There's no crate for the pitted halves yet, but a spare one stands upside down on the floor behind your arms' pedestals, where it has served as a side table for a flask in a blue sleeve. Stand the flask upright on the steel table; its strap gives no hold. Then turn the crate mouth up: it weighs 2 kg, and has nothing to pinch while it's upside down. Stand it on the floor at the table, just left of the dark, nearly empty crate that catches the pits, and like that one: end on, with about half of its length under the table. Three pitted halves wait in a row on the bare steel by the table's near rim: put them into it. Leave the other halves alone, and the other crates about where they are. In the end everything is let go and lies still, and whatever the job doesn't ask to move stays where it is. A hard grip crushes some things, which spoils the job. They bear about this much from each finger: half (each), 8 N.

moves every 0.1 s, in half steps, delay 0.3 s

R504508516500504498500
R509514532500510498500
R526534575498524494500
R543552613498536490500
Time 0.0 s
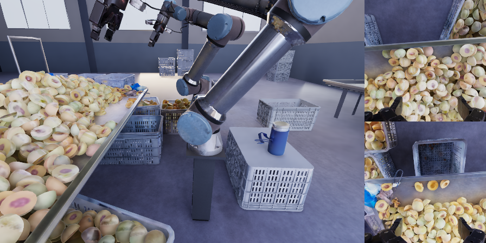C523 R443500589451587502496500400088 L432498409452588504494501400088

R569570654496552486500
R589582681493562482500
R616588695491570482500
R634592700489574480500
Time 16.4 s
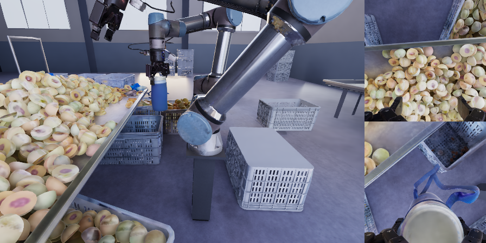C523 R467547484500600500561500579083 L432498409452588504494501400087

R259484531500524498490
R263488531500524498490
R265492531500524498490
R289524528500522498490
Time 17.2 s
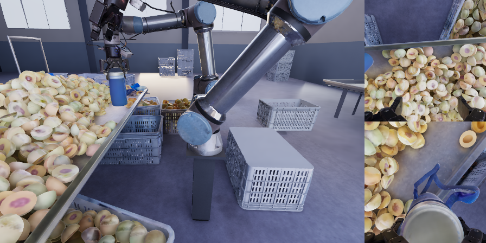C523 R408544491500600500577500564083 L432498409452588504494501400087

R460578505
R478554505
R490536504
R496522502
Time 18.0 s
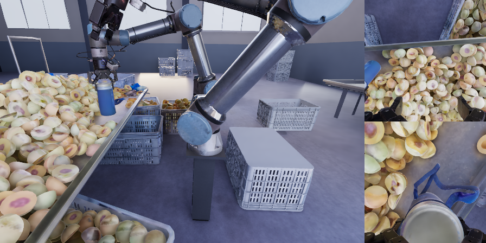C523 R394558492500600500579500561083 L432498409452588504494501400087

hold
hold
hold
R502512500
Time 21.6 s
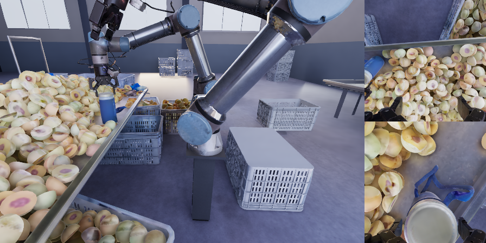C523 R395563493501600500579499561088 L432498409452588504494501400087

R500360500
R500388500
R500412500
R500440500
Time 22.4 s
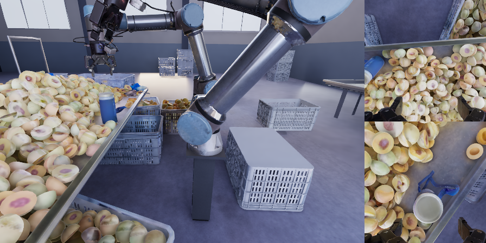C523 R395539493501600500579499561088 L432498409452588504494501400087

R498492500
R498492500
R500494500
hold
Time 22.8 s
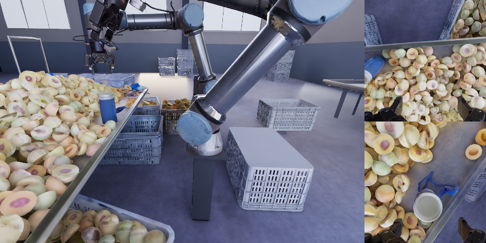C523 R395537493501600500579499561088 L432498409452588504494501400087

hold
hold
hold
hold
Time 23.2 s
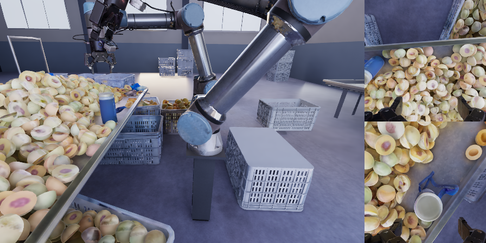C523 R395536493500600500579500561088 L432498409452588504494501400087

hold
R520506499502498500460 L495520480496500496460
R540508499502498502460 L493538460492500494460
R596516497502494504460 L495584406484500484460
R644524496504490506490 L498624358475500477490
R700532494504486508460 L522654307473500469460
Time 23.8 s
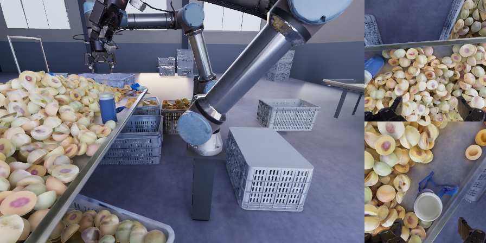C523 R396536493500600500579500561088 L432498408452588503494501400087

R742538493504482510460 L543670275471502465460
R770544494506480512460 L583672255475502463460
R786546494506480512460 L613668249479504461460
R794548495506480512469 L651660255485504462461
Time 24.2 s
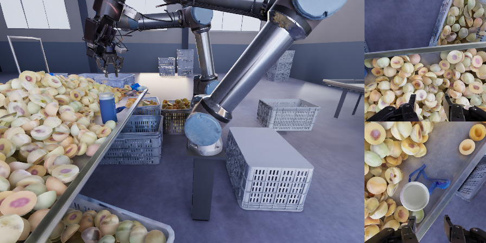C523 R414539492497600502576501565048 L432513390461592494493491401047

R798550495506480512485 L679650265489506464475
R798550497506478514492 L710640284495506466489
R798550497506478514493 L732632301499506468492
R798552499506478514500 L757624328503506472500
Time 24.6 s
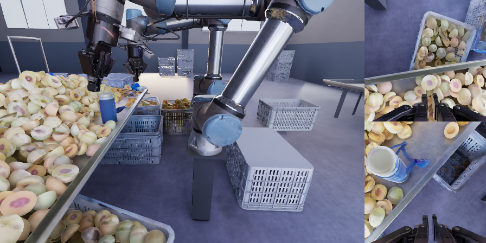C523 R448544490492600504571503571008 L446533360476596486490483402007

R796552501506478514500 L774616352507506474500
R796554507506478514500 L791610383509508480500
R796556511506478514500 L803604409511508482500
R795558517506478514500 L812598445512508488500
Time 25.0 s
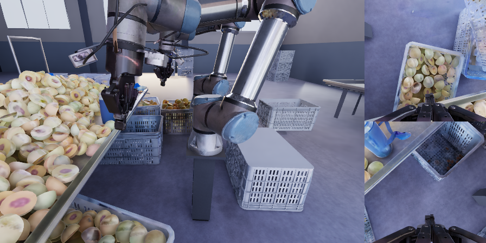C523 R480549489487599505564504576001 L470547338487598486486484402000

R795560521506478514500 L817594475514508490500
R793564529506476514500 L818590511514508494500
R791566533508476514500 L817586541514508498500
R791572541508476514500 L810584577512506502500
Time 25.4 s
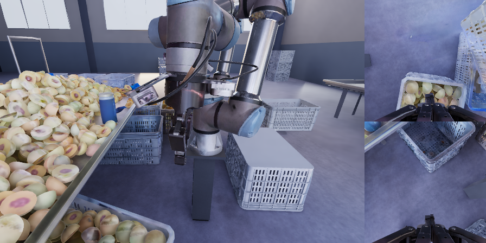C523 R516555490481598506557506582001 L505559326495599490482489402000

R789574545508476514500 L801580605510506506500
R788576551508476516500 L786578640506506510500
R788578555506474516500 L773576666502506512500
R786582562506474516500 L750574699498506512500
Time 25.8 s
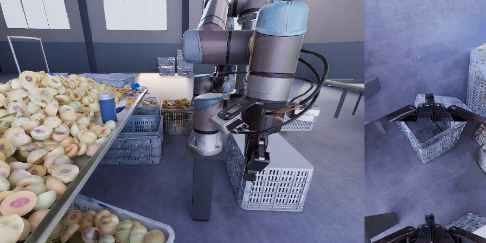C523 R551563493475597507548506587001 L544570328496600496478495402000

R784584566506474516500 L733574721494506514500
R784588572506474516500 L703574748488506512500
R782592576508474516500 L680574767484506512500
R782594580509474518500 L644574784478504511500
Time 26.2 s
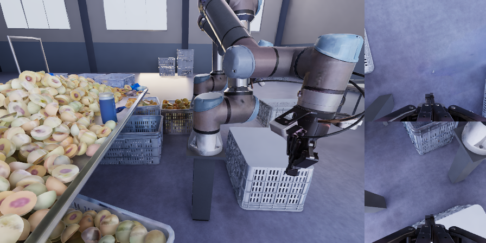C523 R590573499467594507537506593001 L581580349491600498476496403000

R781596582509474518500 L617574797476504507500
R781598582509474518500 L579574808470502501500
R779598584508474516500 L549576815468500497500
R771604582508474516500 L511580816464500489500
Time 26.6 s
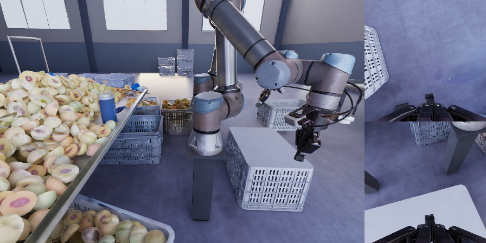C523 R624583507461592506526505596001 L603589381486599491474488404000

R762612580508474516500 L483582817461498481500
R736634575506476514500 L447590810463496471500
R712656570506478514500 L421594802463494463500
R666682559504482512500 L388606787469490453500
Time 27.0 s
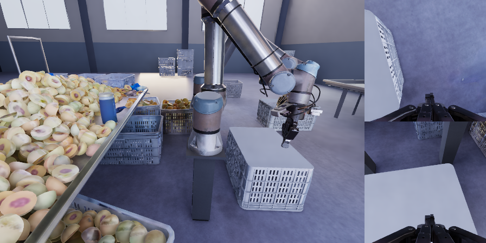C523 R657595516454589505516503599001 L609598419487597478474475407000

R626702550504484510500 L366616774472488445500
R575714536504488508500 L347640751482484437500
R537718527502492506500 L335660731490480430500
R502718516502494504500 L345702687500478428500
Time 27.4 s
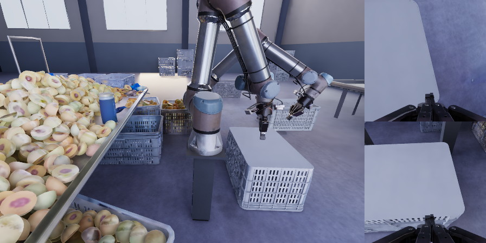C523 R679610523450586503507501600001 L602608451500593464472466410000

R480714509 L362736648506476430500
R464712505 L408768581508478442500
R454710503 L451790521509480454500
R452698501 L485772464505486468500
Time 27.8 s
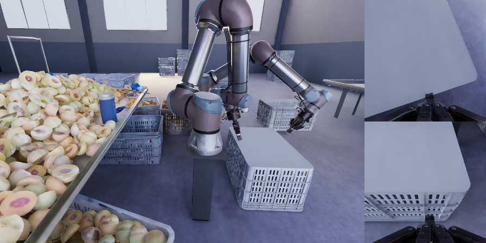C523 R686639526447585502503500600001 L583630482532586460470469410000

R452686499 L508748426503492478500
R460650499 L512692418502496488500
R466618501 L512644422500498492500
R476578501 L508590442
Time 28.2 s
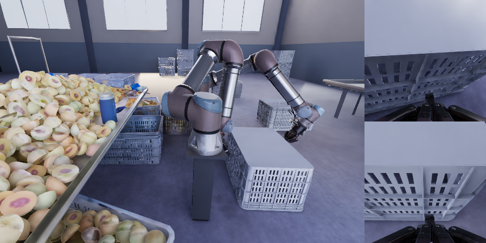C523 R681663526447585501503500600001 L578664486550580466472478407000

R484548500 L505552464
R490528500 L501528480
R492516500 L502514490
R496510502 L500506494
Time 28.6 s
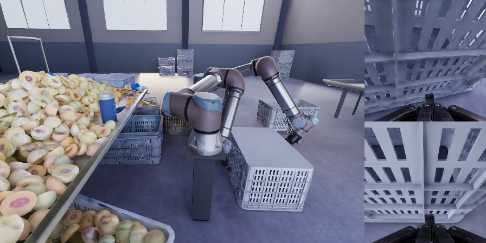C523 R678675526447585501503500600001 L579679478553578466472479406000

R498504502 L500504498
hold
hold
R502496500
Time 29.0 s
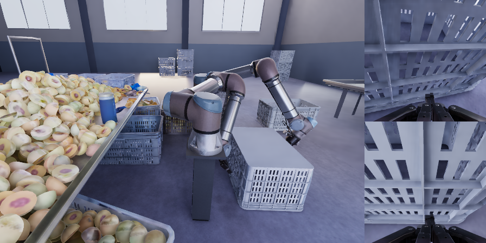C523 R677678526447585501503500600001 L579681476553578466472479406000

R502494500
R502496500
R502496500
R502496500
R502496498
R502496498
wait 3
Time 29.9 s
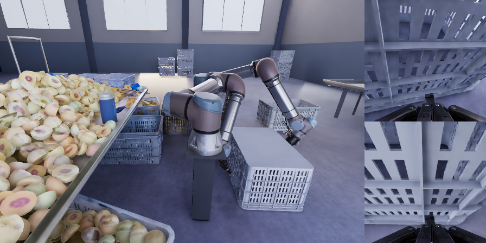C523 R677678526447585501503500600001 L579682476553578466472478407000

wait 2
R498502502 L502500496
R498502504 L502500494
R494502510 L506500490
R492500516 L508500484
R489500522 L511502474
R485498528 L515502470
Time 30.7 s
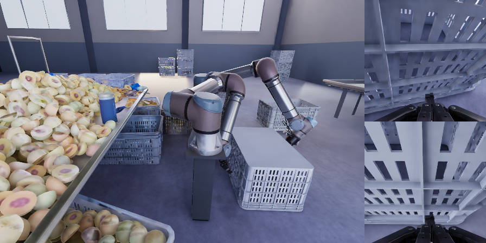C523 R677678526447585501503500600001 L579681476553578466472479406000

R481498533 L519502463
R479498535 L521502461
R481498537500498500500 L527502461500498502500
R485498536500494500500 L533502461500496502500
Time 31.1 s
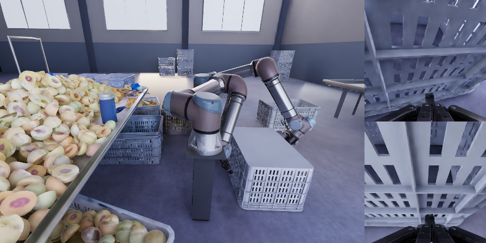C523 R675678529447585501503500600001 L581681474553578466472479406000

R491500536500488500500 L541502461500492500500
R497500538500484500500 L551500460498490500500
R501498540500476500500 L563500458498490500500
R503498544500472500500 L575498458498490500500
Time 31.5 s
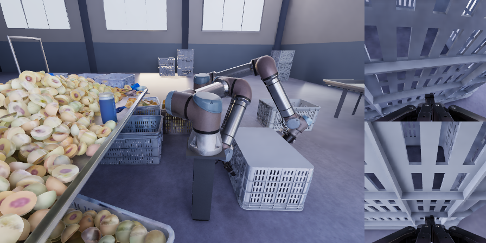C523 R673678533447585501501500600001 L585681469553578467473479406000

R504498554500464500500 L595498455500484500500
R504496560500458500500 L613498451500478500500
R500496570500452500500 L633498450500466500500
R496496578500446500500 L649498450500456498500
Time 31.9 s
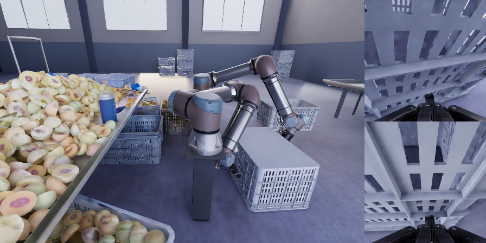C523 R673678538447585496493500600001 L591681465554578469476478405000

R484496582500442500500 L661496453500448498500
R475496585500438502500 L669496457500442498500
R456496583500434502500 L671494463500436496500
R440496580500430502500 L671494467500434496500
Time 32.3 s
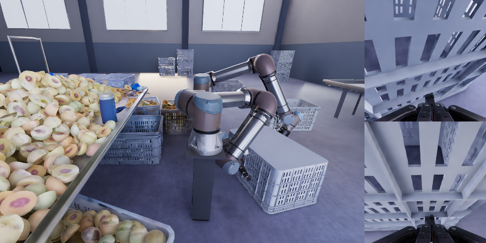C523 R673677546449585486474500597001 L606681459557579476489479403000

R422496568500428500500 L665492471500432496500
R408496559500428500500 L663490475500432496500
R395494545500428500500 L656492481502430496500
R387494533498428500500 L652492487504428494500
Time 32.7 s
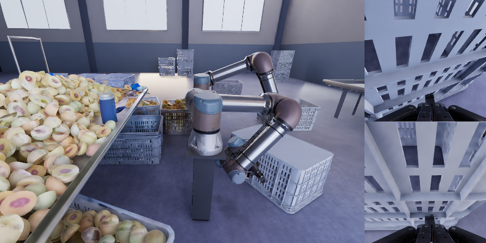C523 R668677557455585472446500584001 L628681455561579494517479404000

R387492527498428500500 L652492503508424494500
R387492525498428500500 L653492517512422494500
R393492527498430500500 L655492539516420496500
R397492529500430502500 L656490557520420497500
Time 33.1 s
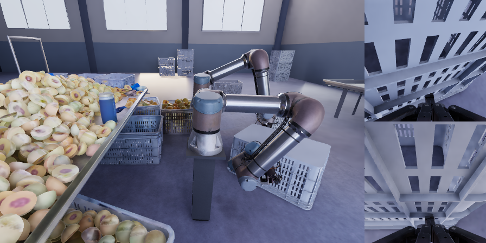C523 R655677563466585460423500564001 L647681453561578513544480412000

R405494533500432502500 L650490580522420499500
R411496535500434502500 L645490594522422501500
R415498539498438502500 L635490610522426503500
R419498542498442500500 L626490622520430505500
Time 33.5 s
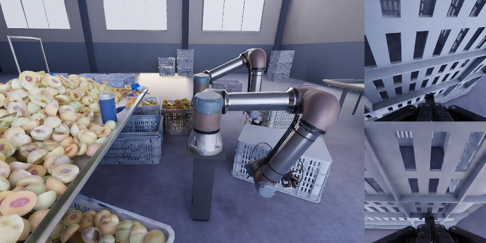C523 R643676566480585452408500539001 L665681458553576537570485431000

R423498546498444500500 L614490637518432507500
R427498548500446500500 L604490645516436508500
R427498550500448502500 L593490653514438508500
R430498552500450502500 L583490660512442508500
